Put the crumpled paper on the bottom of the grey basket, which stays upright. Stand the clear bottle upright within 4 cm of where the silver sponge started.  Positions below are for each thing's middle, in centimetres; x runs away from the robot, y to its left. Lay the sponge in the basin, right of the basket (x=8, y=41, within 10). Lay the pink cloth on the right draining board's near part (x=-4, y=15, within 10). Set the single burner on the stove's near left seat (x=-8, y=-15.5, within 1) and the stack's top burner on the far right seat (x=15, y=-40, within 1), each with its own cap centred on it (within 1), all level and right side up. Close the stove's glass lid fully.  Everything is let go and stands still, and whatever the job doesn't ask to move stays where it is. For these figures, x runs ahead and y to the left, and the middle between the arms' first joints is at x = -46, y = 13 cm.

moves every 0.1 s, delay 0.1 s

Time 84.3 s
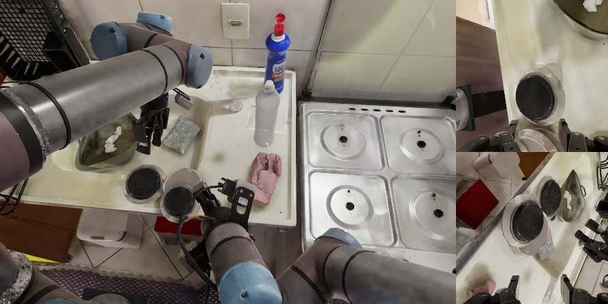C561 R479656305472560575459422548052 L443666345478575438525566571051

R458529455517517523500 L505530519458511518500
R462538466516515521500 L494540515462510516500
R467547475514514519500 L486549510467508514500
R478540484510510514500 L487542506477506510500
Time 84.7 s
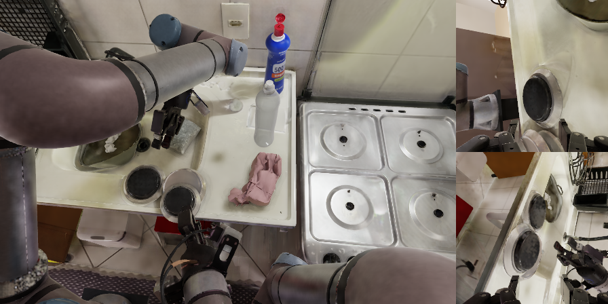C561 R469663296474544586481411540052 L444674349462546420519589543051

R487530491506507509500 L489531503485504506500
R494519495503504505500 L492519502492502503500
R497510497502502503500 L496510501496501501500
R499505499 L497506501
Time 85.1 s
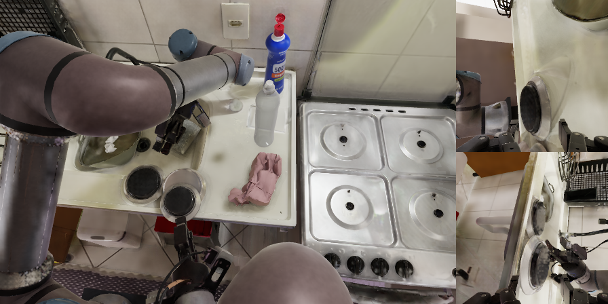C561 R466669294476538589490408537052 L441681350458535416515594531051

R499503499 L498504500
L499502500
hold
hold
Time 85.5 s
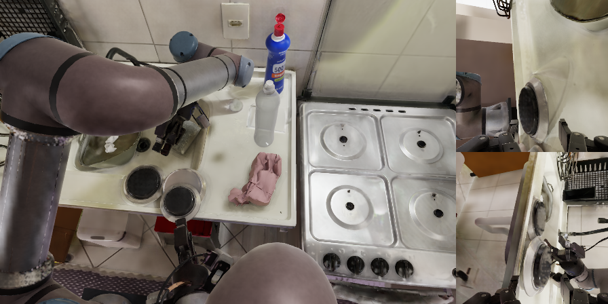C561 R465670294476537590491407536052 L441682350458534416515594530051

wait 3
R498504511 L495502490
R495509521 L490505480
R493512529 L487507472
R492515533 L485509469
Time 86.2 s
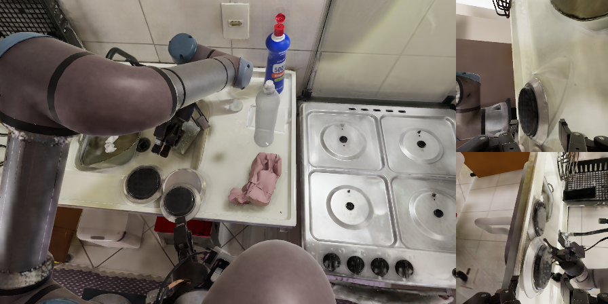C561 R465671296476537590490407536052 L440683347458534416515594530051

R491515534 L485510468
R491515533 L485510468
R493512525500500500460 L489508476500500500460
R496508517500500500460 L493505484500500500460
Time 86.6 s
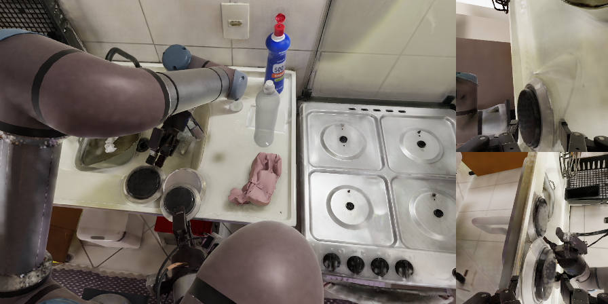C561 R462675304475537590490407536052 L436685340458534416515594530051

R498505510500500500460 L496502491500500500460
R499503505 L498501495
R500501503500500500460 L499500497500500500461
R500502502500500499468 L500500498500500500471
